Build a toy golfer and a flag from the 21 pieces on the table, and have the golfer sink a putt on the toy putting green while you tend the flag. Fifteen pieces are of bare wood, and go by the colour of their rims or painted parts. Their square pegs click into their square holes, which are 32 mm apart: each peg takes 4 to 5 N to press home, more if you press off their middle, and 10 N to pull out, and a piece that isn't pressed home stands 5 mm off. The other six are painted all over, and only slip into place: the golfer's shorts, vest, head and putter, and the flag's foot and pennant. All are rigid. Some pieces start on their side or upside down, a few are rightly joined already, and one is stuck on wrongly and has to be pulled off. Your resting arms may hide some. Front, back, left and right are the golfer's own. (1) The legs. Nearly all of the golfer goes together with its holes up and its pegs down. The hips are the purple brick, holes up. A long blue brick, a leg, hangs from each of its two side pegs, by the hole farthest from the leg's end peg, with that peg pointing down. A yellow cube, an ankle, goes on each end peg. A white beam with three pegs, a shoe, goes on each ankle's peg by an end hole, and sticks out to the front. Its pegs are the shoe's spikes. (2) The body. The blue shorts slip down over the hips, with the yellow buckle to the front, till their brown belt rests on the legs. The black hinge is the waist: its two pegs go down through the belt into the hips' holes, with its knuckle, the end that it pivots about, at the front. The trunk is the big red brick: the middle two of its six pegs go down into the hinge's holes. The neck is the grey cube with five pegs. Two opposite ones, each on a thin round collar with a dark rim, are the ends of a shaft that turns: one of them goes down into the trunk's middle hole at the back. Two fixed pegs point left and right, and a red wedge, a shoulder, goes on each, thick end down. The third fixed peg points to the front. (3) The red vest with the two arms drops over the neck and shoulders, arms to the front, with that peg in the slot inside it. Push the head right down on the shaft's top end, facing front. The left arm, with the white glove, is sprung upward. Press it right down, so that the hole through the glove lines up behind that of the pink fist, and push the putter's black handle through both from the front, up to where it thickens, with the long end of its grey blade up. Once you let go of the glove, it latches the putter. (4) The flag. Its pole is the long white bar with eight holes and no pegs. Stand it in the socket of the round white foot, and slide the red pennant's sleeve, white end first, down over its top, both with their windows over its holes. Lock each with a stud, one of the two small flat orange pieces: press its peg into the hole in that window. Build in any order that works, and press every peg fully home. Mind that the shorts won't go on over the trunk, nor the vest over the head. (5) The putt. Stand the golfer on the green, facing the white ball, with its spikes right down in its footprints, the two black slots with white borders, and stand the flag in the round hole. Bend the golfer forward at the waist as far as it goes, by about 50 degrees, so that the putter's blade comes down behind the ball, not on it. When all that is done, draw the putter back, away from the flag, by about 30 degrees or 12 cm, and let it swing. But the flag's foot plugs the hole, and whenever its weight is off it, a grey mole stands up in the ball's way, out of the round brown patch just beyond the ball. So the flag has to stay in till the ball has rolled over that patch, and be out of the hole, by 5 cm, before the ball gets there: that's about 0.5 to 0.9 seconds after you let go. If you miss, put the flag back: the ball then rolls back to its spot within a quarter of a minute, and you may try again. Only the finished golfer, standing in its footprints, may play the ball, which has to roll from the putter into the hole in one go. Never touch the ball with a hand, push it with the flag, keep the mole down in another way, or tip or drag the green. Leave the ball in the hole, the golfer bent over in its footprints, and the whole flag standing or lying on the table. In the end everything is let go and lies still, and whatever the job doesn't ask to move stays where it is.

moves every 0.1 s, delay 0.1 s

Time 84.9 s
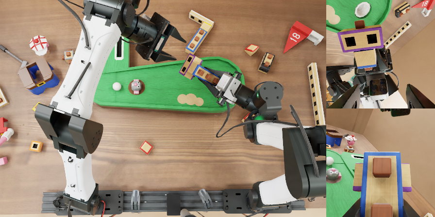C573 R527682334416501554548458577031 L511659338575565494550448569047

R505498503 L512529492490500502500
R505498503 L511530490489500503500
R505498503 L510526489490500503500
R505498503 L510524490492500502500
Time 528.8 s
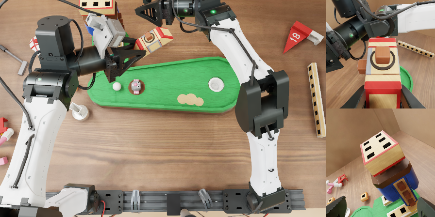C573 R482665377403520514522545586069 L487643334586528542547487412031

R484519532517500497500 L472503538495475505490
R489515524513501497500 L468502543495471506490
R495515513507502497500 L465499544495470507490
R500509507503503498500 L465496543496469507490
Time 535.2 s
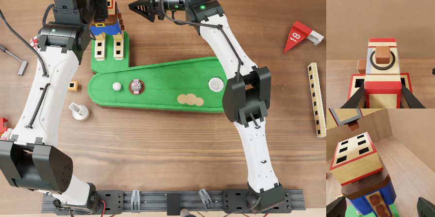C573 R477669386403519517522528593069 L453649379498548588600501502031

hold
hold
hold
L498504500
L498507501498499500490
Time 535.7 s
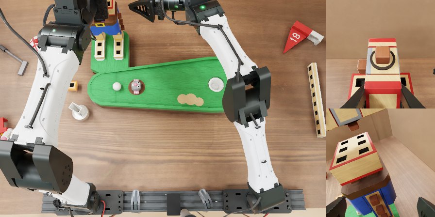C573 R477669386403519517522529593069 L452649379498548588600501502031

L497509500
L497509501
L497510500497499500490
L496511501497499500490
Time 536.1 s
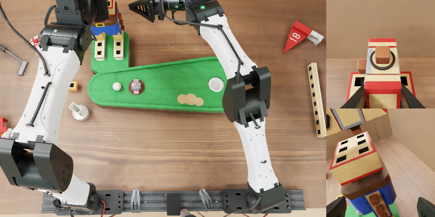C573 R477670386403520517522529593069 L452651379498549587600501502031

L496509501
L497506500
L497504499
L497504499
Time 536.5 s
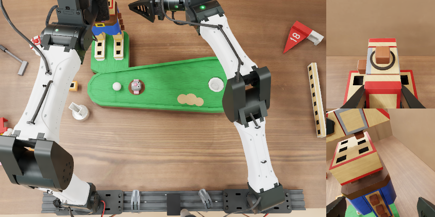C573 R477670386403520517522529593069 L452653379498550587600501502031

L497504499
L497503499
L497502499
L497502499
L497502499
L497502499
L498502499
L499502499
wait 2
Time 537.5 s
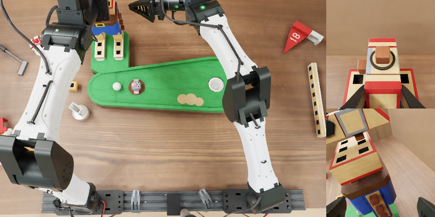C573 R477670386403520517522529593069 L452653379498551586600501502031

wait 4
L498502500
L497505500500498499490
L497505501
L497505501
L497505500
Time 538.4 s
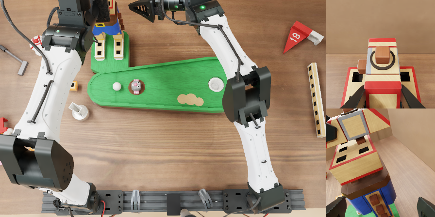C573 R477670386403520517522529593069 L452655379497551586600500503031

L498504499
L498504499
L498504499
L498504499
L498504499
L498504499
L498504499
L498504499
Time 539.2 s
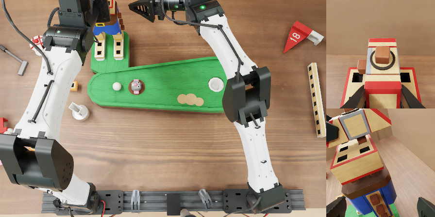C573 R477670386403520517522529593069 L452655379497550587600500504031

L498504498
L498504498
L498503498
L498503499
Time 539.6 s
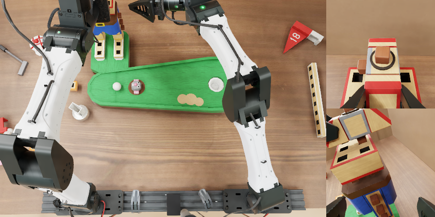C573 R477670386403520517522529593069 L452655379497550587600499504031

L498503499
L498503499
L498503499
L498503499
L498503499
L498503499
L499503499
L500503499
L500497501
L500497501
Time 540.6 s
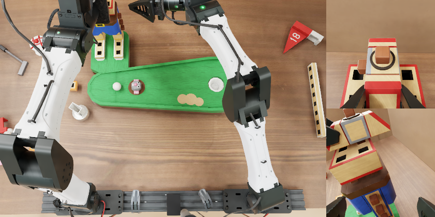C573 R477670386403520517522529593069 L452656379497551586600500504031

L501497501
L501497501
L500500501
L501503501500500501490
L501507500499500501490
L500509500
L500511500498500501490
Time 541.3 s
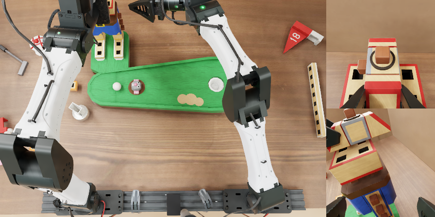C573 R477670386403520517522529593069 L452657379497551586600500504031

L500512499497500501490
L500513499496500501490
L500516499496500501490
L500518499496500501490
L500521499495500501490
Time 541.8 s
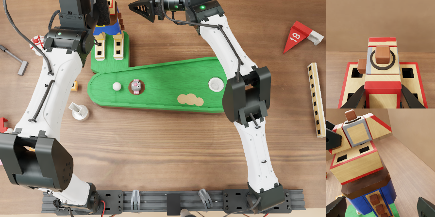C573 R477670386403520517522529593069 L452658379497551586600500504031

L501524498494500501490
L501526499493500501490
L501527498493500501490
L500529498493500501490
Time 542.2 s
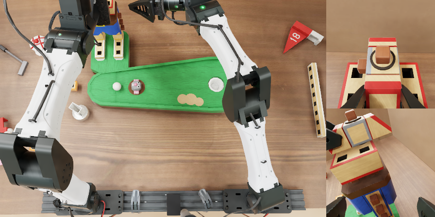C573 R477670386403520517522529593069 L452658379497551586600500504031

L501532498492500501490
L501535497491500501490
L501538497490501501490
L501541496489501502490
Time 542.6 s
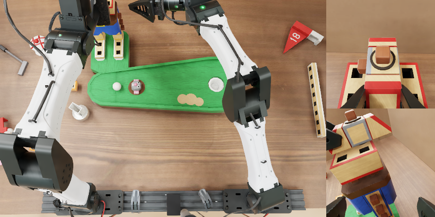C573 R477670386403520517522529593069 L452658379497550586600499504031

L501544496489501502490
L501546496488500501490
L501549496487501502490
L501552495486501502490
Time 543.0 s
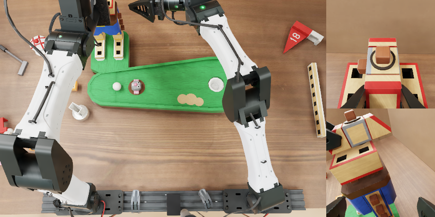C573 R477670386403520517522529593069 L452658379497549587600499504031

L501555495485501502490
L501558494484501502490
L501561494484501502490
L501560494484501502490
L501561494484501502490
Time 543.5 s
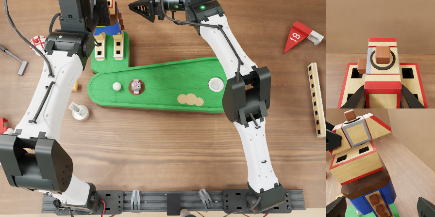C573 R477670386403520517522529593069 L452658379497549587600499504031

L501564493483501502490
L501567492482501502490
L501570492481501502490
L501572491480501502490
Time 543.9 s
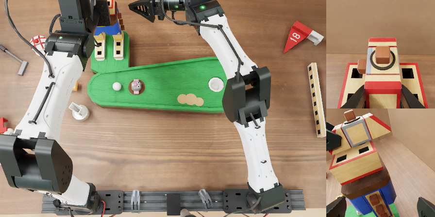C573 R477670386403520517522529593069 L452658379497548587600499504031

L501572492480501502490
L501572492480501502490
L501572492480501502490
L501572492480501502490
L501572492480501502490
L501572492480501502490
L501572492480501502490
L501572492480501502490
L501572492480501502490
L501572492480501502490
L501572492480501502490
L501572492480501502490
L501572492480501502490
L500500500500500500490
hold
L500506499
L500506499
R512492504501502501500 L500507499
R524484508502504501500 L500507499
R533476509503506501500 L500507499
R541462511506507502500 L500507499
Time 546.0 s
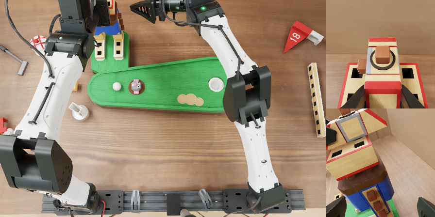C573 R481673387404521519525531592069 L452658379497548587600499504031

R545454510508508502500 L500507499
R544450508509508502500 L500506499
R539454506509507502500 L500506499
R538460507508507502500 L500506499
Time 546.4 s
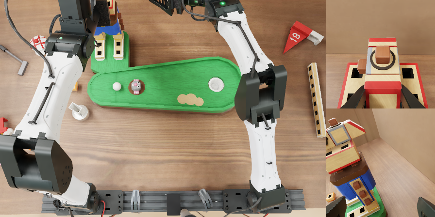C573 R493667392406519527532528590069 L452658379497548587600499504031

R540465508507507501500 L500506499
R539467507506507501500 L500506499
R540463507507507501500 L500506499
R540459506508507501500 L500506499
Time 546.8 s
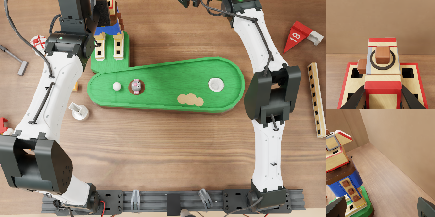C573 R508663397409518537540526588069 L452658379497548587600499504031

R537457505508506501500 L500506499
R538458506508507501500 L500506499
R538459507508507501500 L500506499
R536458506508506501500 L500506499
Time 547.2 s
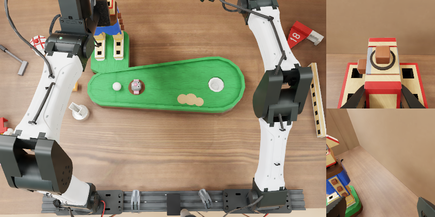C573 R520661401412517544547525585069 L452658379497548587600499504031

R525459502507504500500 L500506499
R520463500507503500500 L500506499
R517467500507503500500 L500506499
R516469500506503500500 L500506499
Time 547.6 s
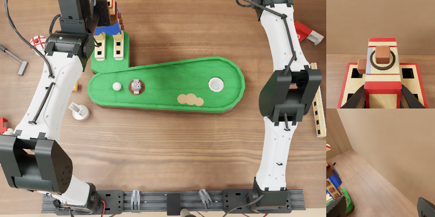C573 R527657404414516548551523583069 L452658379497548587600499504031

R518468501506503500500 L500506499
R517469501506503500500 L500506499
R514474501506502500500 L500506499
R511479500505502500500 L500506499
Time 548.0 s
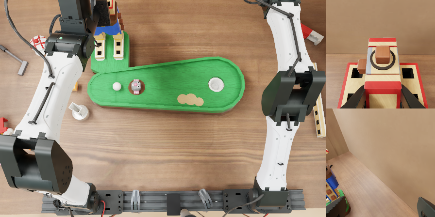C573 R532654405415515551553521582069 L452658379497548587600499504031

R510480500504502500500 L500506499
R511481501504502500500 L500506499
R510480501504502500500 L500506499
R508481500504501500500 L500506499
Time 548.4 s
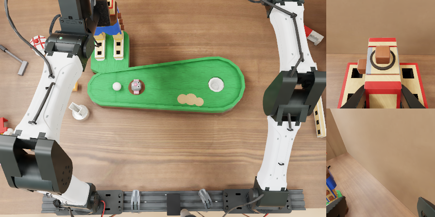C573 R534652405416514553555520581069 L452658379497548587600499504031

R506485500 L500506499
R504488499 L500506499
R503489499 L500506499
R503490499 L500506499
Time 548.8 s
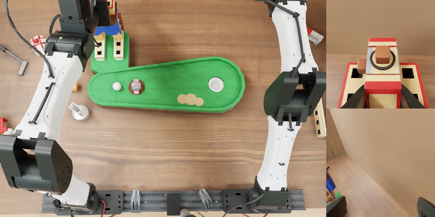C573 R535650405416514553555519581069 L452658379497548587600499504031

R503490499 L500506499
R503490499 L500506499
R503490499 L500506499
R503490499 L500506499
R503490499 L500506499
R502492499 L500506499
R501496499 L500506499
R500497499 L500506499
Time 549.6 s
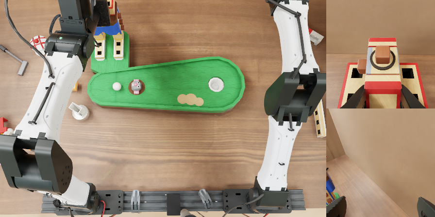C573 R536649406417513554555518581069 L452658379497548587600499504031

R500497499 L500506499
R500497499 L500506499
R500497499 L500506499
R500498499 L500506499
R500498499 L500506499
R500498499 L500506499
R500498499 L500506499
R500498499 L500506499
R500498499 L500506499
R500498499 L500506499
R500498499 L500506499
R500498499 L500506499
R500498499 L500506499
L500506499
R499498499 L502501501499492500509
L503495502500484500500
L504495503500478500500
L503497505501475500500
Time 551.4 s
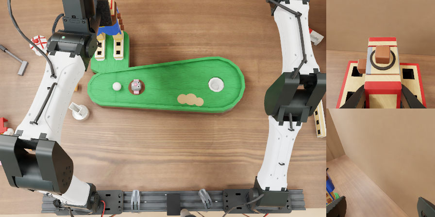C573 R536648406417513554555518581069 L452658378488550586599500514032

L503497506502474500500
L502497505503473500500
L503499505503473500500
L503501505503474499500
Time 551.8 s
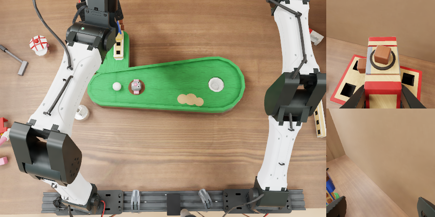C573 R536648405417513554555518581069 L454658379467551580593501538032

L503502505503474499500
L504503505503474500500
L504504506503475500500
L504504506504475500500
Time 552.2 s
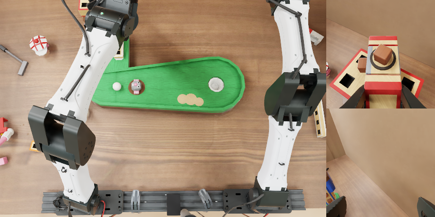C573 R536648405417513554555518582069 L455658379448552568580503560032

L505504506505483499500
L504504506506490500500
L504504505504496500500
L503504505502498499500
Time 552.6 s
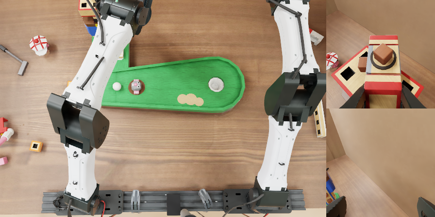C573 R536648405417513554555518582069 L456658379439550562572501570032

L503505505
L504505505
L504505505
L504505505
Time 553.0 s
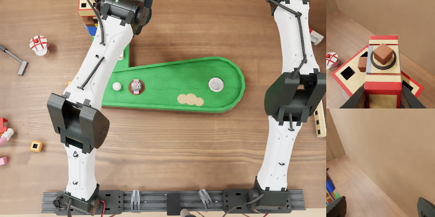C573 R536648405417513554555518582069 L456658379439550562571500570032

L504505505501499500525
L504505506501499500525
L504501507502500499512
L505497506503501499500
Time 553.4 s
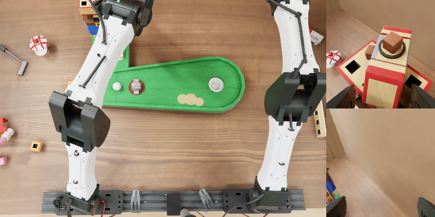C573 R536648405417513554555518582069 L455660378437550559570503571056

L506497506503501499500
L505497506503501499500
R512504499498509499510 L513487501504501498500
R525507497497517498510 L520477495506501497500
R536514494495524498514 L525472491507501497500
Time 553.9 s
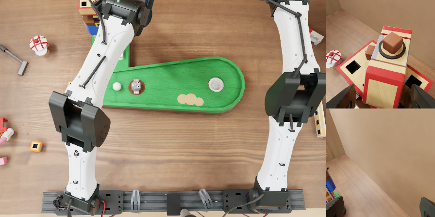C573 R537651404419514556558519579079 L455660376437552558570506571056

R544512493496528497510 L529470491509501496500
R536508496496522498505 L525473495510501496500
R535513494496522499510 L517478501510500496500
R536519490496523499510 L510482504509499497500
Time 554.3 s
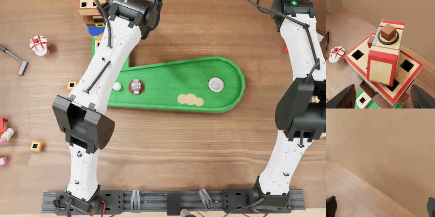C573 R546654402431518570572518567090 L460657373438552558571505570056

R533520488494521499505 L508482505508499498500
R536518485495522499500 L508484505508500498500
R537517481497522498500 L509485505508500498500
R536518479497522499500 L509485505507500498500
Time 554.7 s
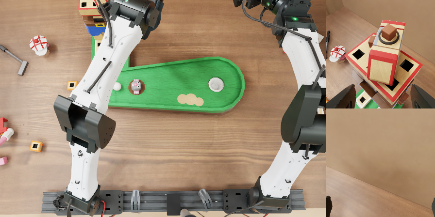C573 R555661396447523582585518550097 L460656373437552558570505571056

R537520478496522499500 L508486504507500498500
R537522476496522499500 L509486505507501498500
R538524474496522499500 L509485505507501498500
R539526478496523499500 L509486505507501498500
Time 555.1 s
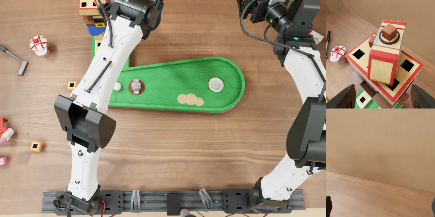C573 R564668389463526589593517533097 L460657373437552558570505571056

R541529481496524498500 L509486504507501498500
R538529485496523499500 L509486504507501498500
R536532490496521499500 L509486504507501498500
R535532495496520499500 L509487504507501498500
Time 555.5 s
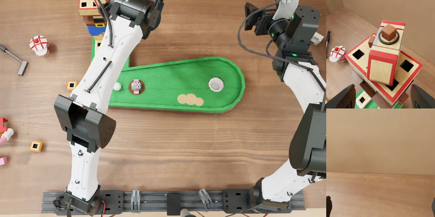C573 R572675385479530593597515517097 L460657373437552558570505571056

R534536499495519499500 L509487504507501498500
R534546500493519499500 L507489501505501499500
R537556500492520500500 L506490501504501499500
R540560499491522499500 L506490501504501499500
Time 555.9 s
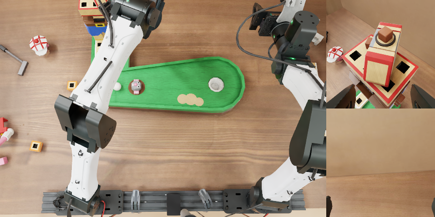C573 R581681386496530595599512500097 L461656374437551559570503571056

R540556497492522499500 L506489501504501499500
R541553495494523499500 L506489501504501499500
R542552492494524499500 L506489501504501499500
R541552489493523499500 L506489501504501499500
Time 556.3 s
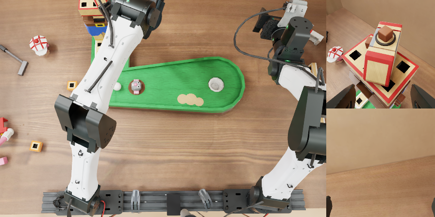C573 R591691388515532594598510482097 L461656374437551559570503571056

R541553486494524498500 L506489500504501499500
R542551484495525498500 L505490500504501499500
R538549482494523498500 L503491500503500499500
R537547481494522499500 L501492500
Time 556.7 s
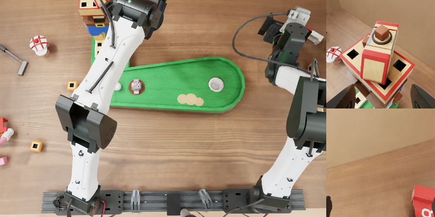C573 R601702387533533588593506463097 L462656374438550560570502571056

R535541482496520498500 L501492500
R532537483496518499500 L501492501503500499500
R526532485496515499500 L501492500
R522526489497512499500 L501493500
